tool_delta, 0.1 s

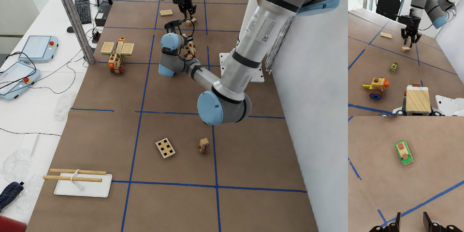R 104 888 1491, 18 98 -8, -79 19 58, 45. L 58 778 1066, 27 55 79, 92 -39 -5, 32. Camera 1007, 0 82 58, 100 0 0

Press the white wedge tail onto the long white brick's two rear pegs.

R415551516484467514501 L500500500500500500468
